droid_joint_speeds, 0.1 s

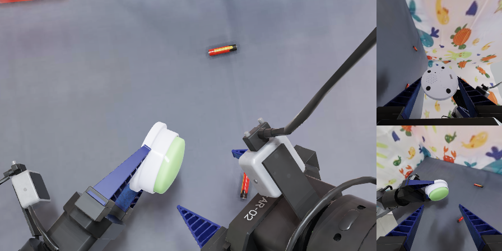R joints -16 -57 33 -143 -32 57 -44, 340 -73 191, 57 54 -62, 47 -83 -28, 91. L joints -6 21 -22 -86 130 36 113, 391 -8 146, 60 -80 0, 6 4 100, 88. Camera 309 -40 754, 17 -4 -98, -28 -96 -1

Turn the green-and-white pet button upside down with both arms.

[-0.32, 0.23, 0.01, -0.08, -0.16, 0.79, 0.42, 0.11, -0.01, 0.18, -0.16, -0.21, -0.27, -0.29, 0.31, 0.27]
